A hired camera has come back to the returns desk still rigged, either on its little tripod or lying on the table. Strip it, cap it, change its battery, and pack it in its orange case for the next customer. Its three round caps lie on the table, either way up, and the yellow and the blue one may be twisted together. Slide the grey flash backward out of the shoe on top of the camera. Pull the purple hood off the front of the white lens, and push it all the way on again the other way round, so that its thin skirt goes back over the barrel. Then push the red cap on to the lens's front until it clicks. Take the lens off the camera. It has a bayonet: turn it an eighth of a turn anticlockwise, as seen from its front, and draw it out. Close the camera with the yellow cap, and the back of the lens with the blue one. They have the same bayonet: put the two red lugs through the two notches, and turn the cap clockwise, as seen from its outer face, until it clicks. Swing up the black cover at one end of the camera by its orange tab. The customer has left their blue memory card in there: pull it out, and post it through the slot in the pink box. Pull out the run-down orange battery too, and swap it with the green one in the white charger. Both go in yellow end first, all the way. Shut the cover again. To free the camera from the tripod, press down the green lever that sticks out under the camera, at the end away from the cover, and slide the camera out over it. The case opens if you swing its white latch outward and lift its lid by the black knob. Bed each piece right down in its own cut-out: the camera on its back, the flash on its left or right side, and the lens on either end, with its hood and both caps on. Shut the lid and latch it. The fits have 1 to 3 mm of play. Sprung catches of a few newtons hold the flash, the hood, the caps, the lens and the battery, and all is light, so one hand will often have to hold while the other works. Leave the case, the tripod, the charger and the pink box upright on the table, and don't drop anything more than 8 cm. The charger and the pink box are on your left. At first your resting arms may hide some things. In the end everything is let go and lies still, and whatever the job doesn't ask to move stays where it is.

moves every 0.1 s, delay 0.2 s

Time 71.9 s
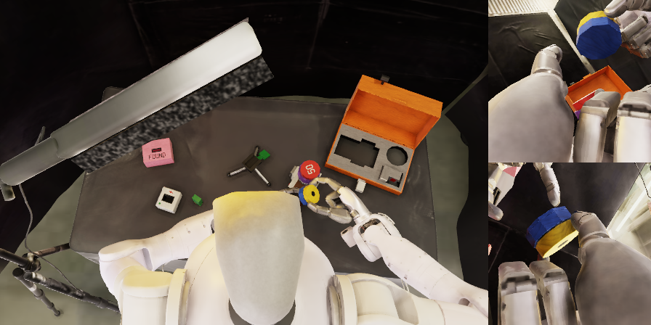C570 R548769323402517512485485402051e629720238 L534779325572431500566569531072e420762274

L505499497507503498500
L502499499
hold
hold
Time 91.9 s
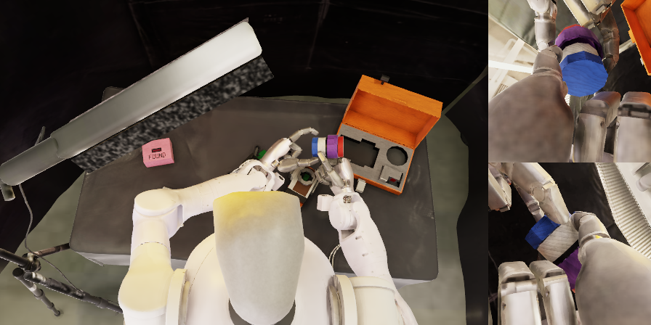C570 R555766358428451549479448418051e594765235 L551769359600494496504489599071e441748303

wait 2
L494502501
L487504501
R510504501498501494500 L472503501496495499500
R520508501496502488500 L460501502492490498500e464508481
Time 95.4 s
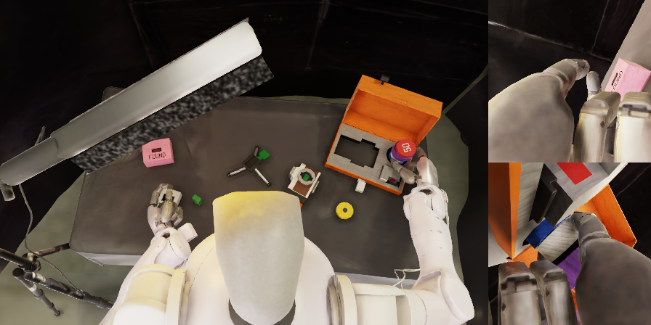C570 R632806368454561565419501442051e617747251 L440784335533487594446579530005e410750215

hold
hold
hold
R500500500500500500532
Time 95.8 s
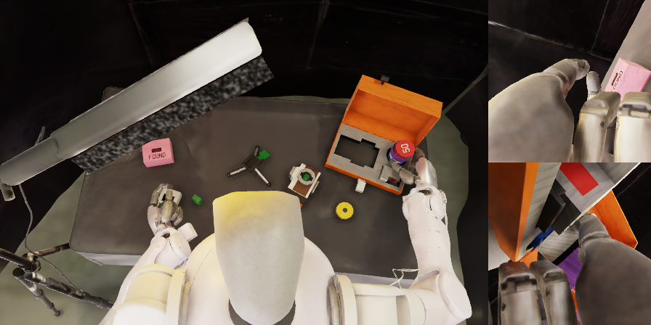C570 R632808368454561565419501442051e616747251 L440784335533487594446579530005e410750215

R500500500500500500532
R500500500500500500516
hold
hold
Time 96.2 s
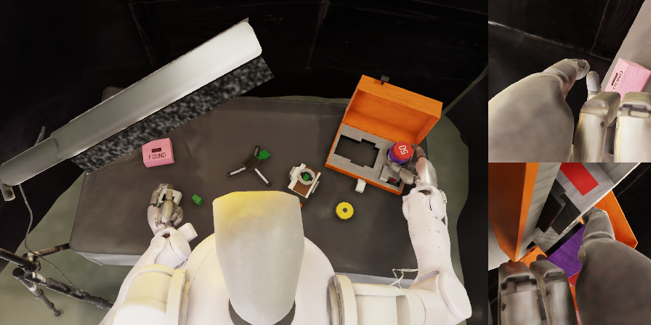C570 R632808368454561565419501442077e616747251 L440784335533487594446579530005e410750215

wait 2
R503497496
R505493492
R509485488502498498500
R513478485504495497500
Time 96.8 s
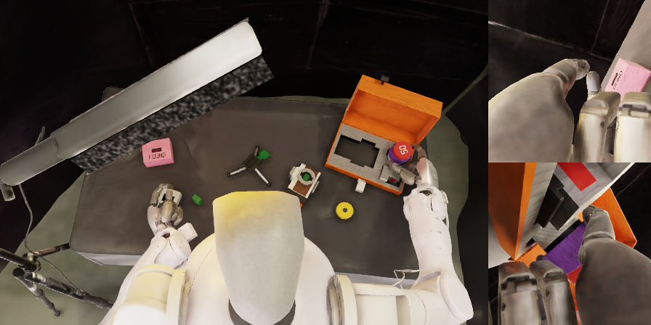C570 R632806367454561565419501442078e617746250 L440784335533487594446579530005e410750215

R502470489508488491505
R488464494512482485505
R470467499510478481507
R455473503506476479506
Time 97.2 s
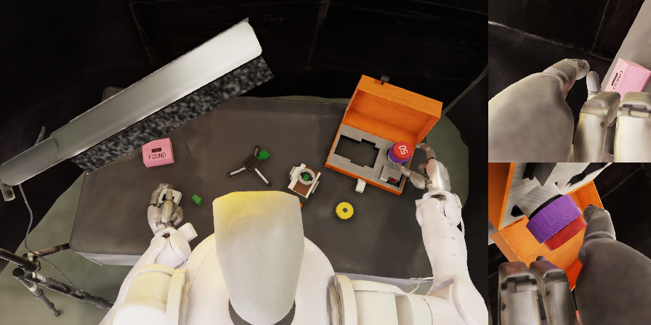C570 R633795362452559565429516432081e622739245 L440784335533487594446579530005e410750215

R447481503503475479507
R444486503501474479505
R443492500500474479500e506484514
R442496499499474479500e504489515
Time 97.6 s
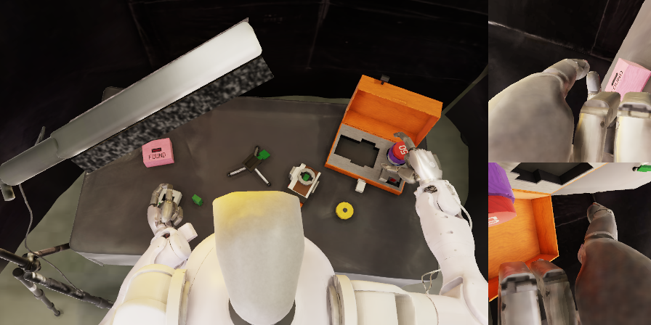C570 R613784363450570551467539414089e626732246 L440784335533487594446579530005e410750215

R443501496498473479500
R443505493497472479500
R444510489497472479500
R445513487497472480500
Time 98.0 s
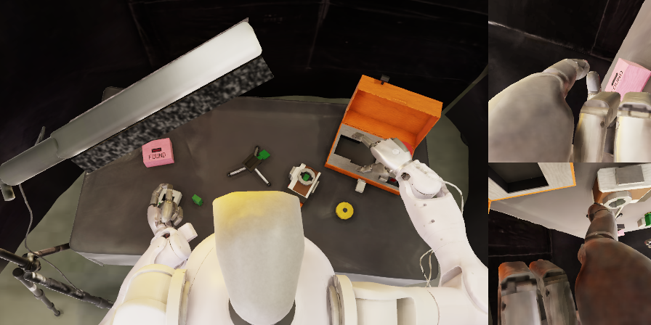C570 R587784361459586529519539410090e626730253 L440784335533487594446579530005e410750215

R449518483497471480500
R451521481497471481500e490501532
R457523479497473482500e491497533
R464523479498474483500
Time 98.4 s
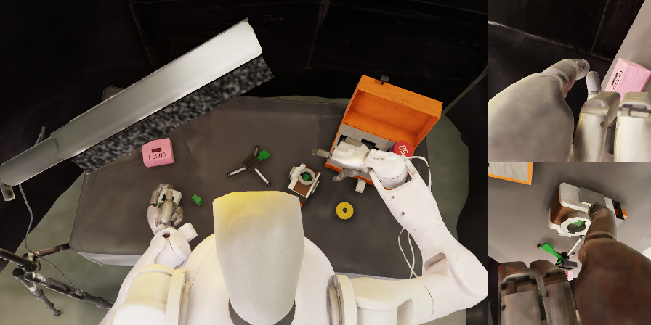C570 R564792354480597511566521428090e622734263 L440784335533487594446579530005e410750215

R475518484498481488500
R485511490499488492500
R493505495500495496500
hold
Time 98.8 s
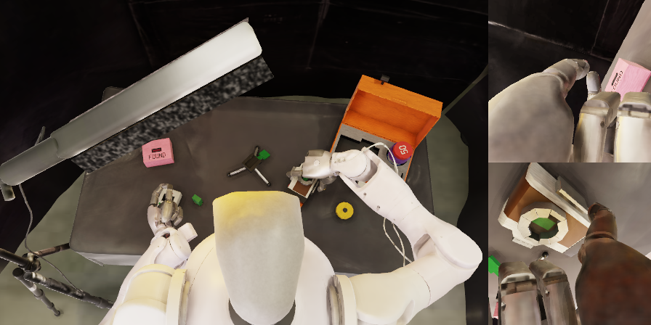C570 R551801345500600504589502454090e618732275 L440784335533487594446579530005e410750215

hold
hold
R501505500
R502510500
R501515501
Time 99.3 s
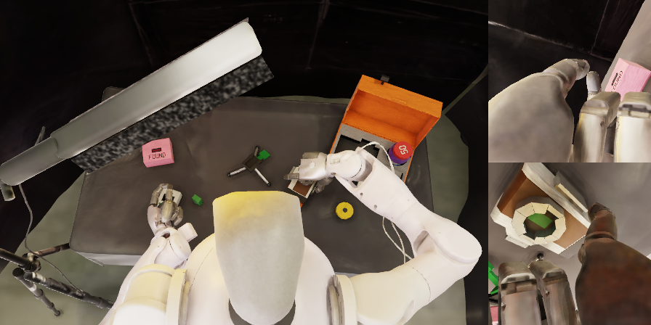C570 R550802345502600504590500456090e618730278 L440784335533487594446579530005e410750215

R501519501e497496509
R500515501e498493509
R500509502
R499504500500500500476
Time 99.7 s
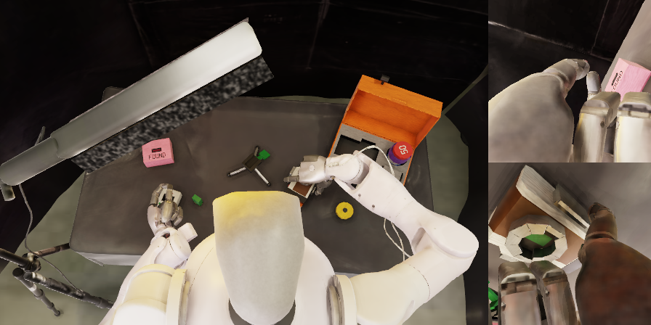C570 R550809345502600504590500456090e617730279 L440784335533487594446579530005e410750215

R500501500500500500476
R500501500500500500491
R500500500500500500492
R500500500500500500492
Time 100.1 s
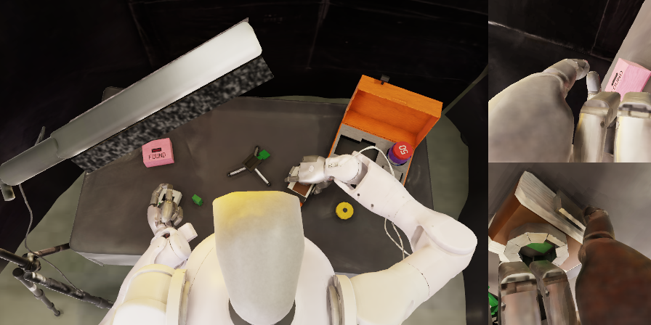C570 R550810345502600504590500456079e617729281 L440784335533487594446579530005e410750215

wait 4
R499496500 L501505504499500501500
R499491500 L503511508499500502500
R490480502501502501490 L503512510499501503500
R482471502502504502490e504481506 L503512510499501503500
R468467504504507503490e501480511 L502506505e507507502
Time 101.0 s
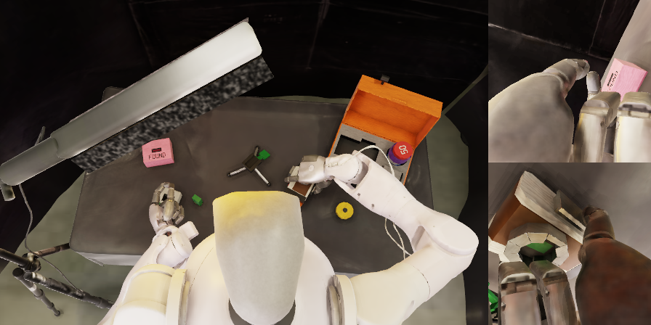C570 R549808345502600504590500456079e617728281 L441787337533489594445578529005e410752217

R458464506505509503490 Le507504496
R451466504504509504490
R450469506505510505490
R447473506505510507490e484500520
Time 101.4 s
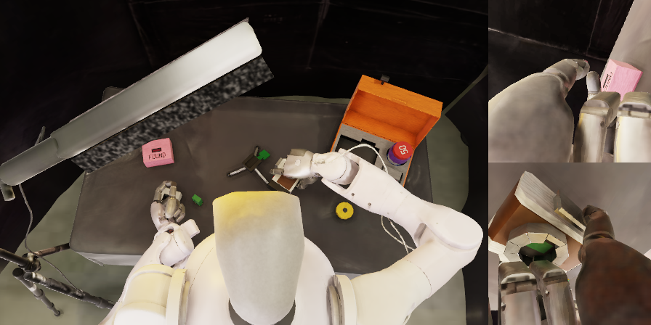C570 R534794346498600509584506446079e616723285 L442789339534490594443577529005e412754218

R446477505505510508490e480502523
R444482507505511509490
R442487507504511510490 Le508503495
R441496507504511512490 Le509504494
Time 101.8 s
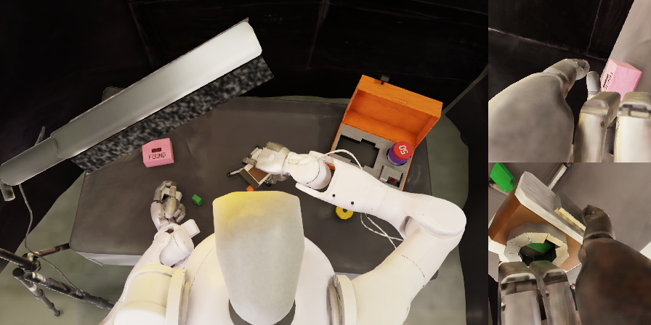C570 R511783349490598517572519433079e608726292 L442789339534490594443577529005e412754218

R441502508504511515490
R442510509502510517490
R443514512502509518490
R447519513500509520490
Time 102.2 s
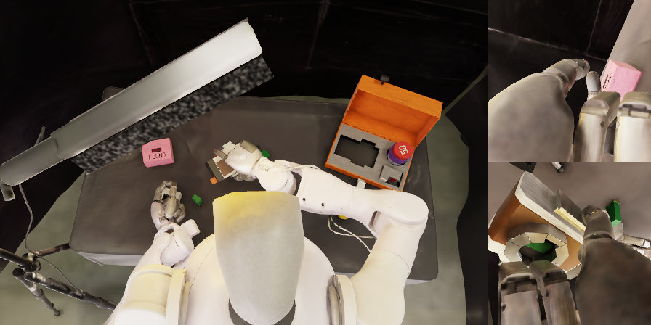C570 R486783353475593526554536424079e593737298 L442789338534490594443577529005e414755217

R450522515498509522490
R464517511498506517490 Le509504494
R475510507498504512490 Le510504494
R488504505499502506490
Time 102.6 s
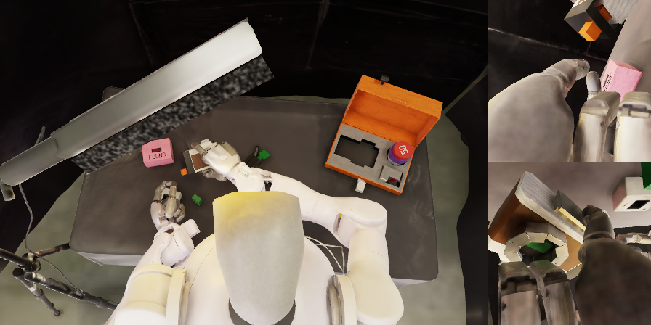C570 R465791359453583530531547417079e575750298 L442789339534490593443577529005e414755217

R496500500
hold
R499498501
R499498501
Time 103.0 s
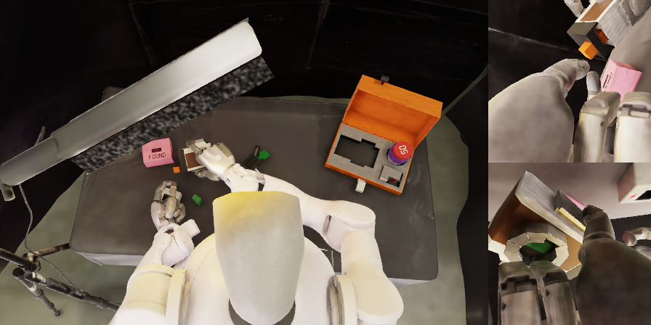C570 R460794361447580530525548416079e569753296 L442789339534490594443577529005e416756216

R499498500
hold
hold
hold
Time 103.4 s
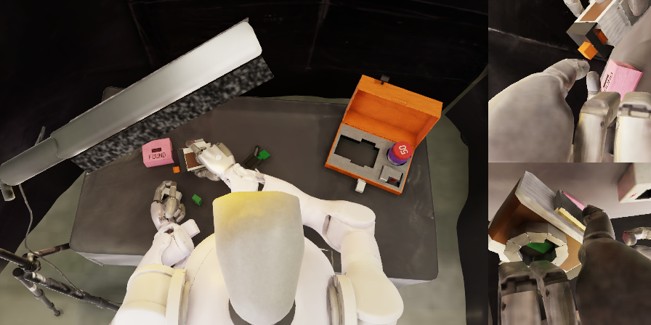C570 R460793361447579530525548416078e569753296 L442789339534490594443577529005e417756216

hold
L502501503
L505502506
L507502511
L509502515500499499500
L505499515e512512509
